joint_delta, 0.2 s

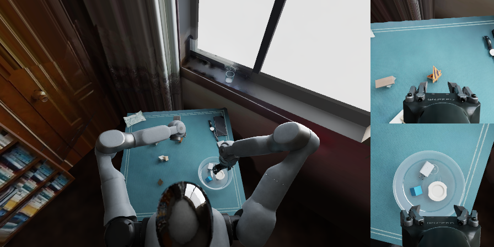R joints 58 59 -129 117 153 -26 27, 351 -224 128, 0 0 -100, 25 -97 0, 77. L joints 153 70 -92 -81 -152 17 -52, 609 22 146, 41 -3 -91, -8 -100 0, 49. Camera -87 -11 1357, 55 -1 -84, -5 -100 -2

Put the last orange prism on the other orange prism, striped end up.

done
